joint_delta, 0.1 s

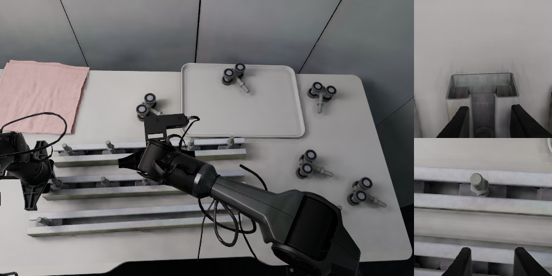R joints 60 121 -97 -20 58 62, 300 72 138, 38 8 -92, 12 -99 -3, 29. L joints 9 99 -46 -1 42 -82, 264 348 54, 0 0 -100, 100 2 0, 30. Camera 28 22 843, 42 -9 -90, -3 -100 9

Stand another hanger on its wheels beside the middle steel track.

R429481553517426393501 L502520506496490503501
